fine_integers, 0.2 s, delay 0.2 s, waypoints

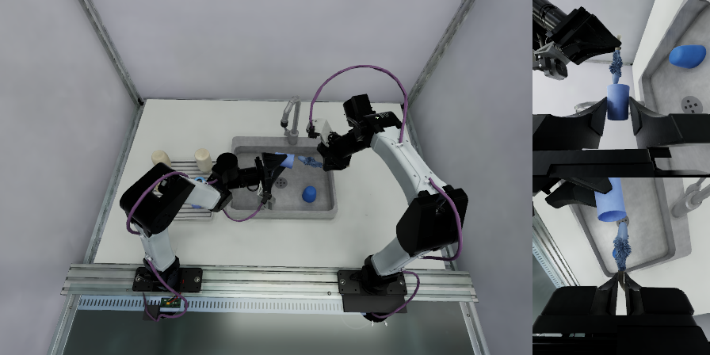R 307 -165 190, 15 55 -82, 94 -35 -6, 11. L 324 -36 177, 20 -98 -2, -12 0 -99, 42. Camera -169 15 931, 50 0 -86, 1 -100 1
30739,-16464,18955,-22114,-15099,-6382,1105,32418,-3619,17738,-3614,21757,-21544,4204

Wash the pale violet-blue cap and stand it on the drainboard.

32563,-15011,19894,-22618,-14955,-7073,0,31435,-2366,19021,-1826,21208,-21249,0
